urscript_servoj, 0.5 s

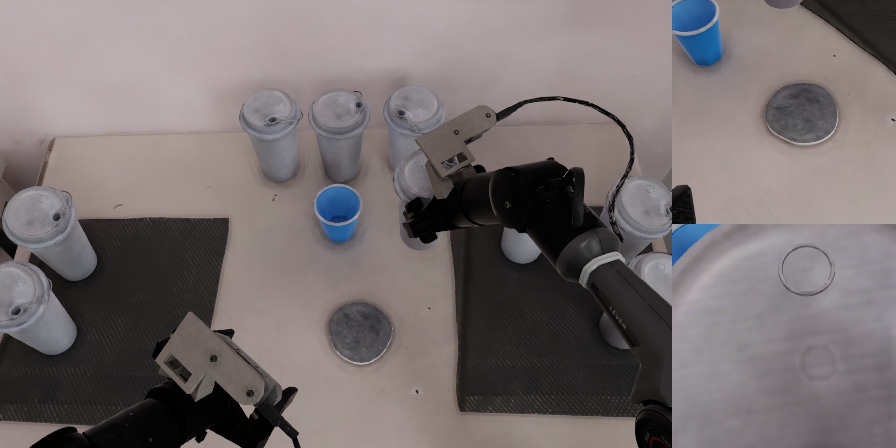R joints 19 102 -84 7 43 -16, 436 -125 158, 48 29 -83, 52 -86 0, 71. L joints -44 53 -36 2 25 -4, 210 91 201, 56 -52 -65, -68 -74 0, 93. Camera -2 -14 848, 52 2 -86, -1 -100 -3
servoj([0.3236, 1.7878, -1.4599, 0.1266, 0.7500, -0.2817]) # right
rq_move(62) # right
servoj([-0.7743, 0.9182, -0.6340, 0.0333, 0.4449, -0.0676]) # left
rq_move(3) # left

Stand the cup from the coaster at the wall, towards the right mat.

servoj([0.2142, 1.9202, -1.6956, 0.1341, 0.8564, -0.2988]) # right
rq_move(75) # right
rq_move(0) # left
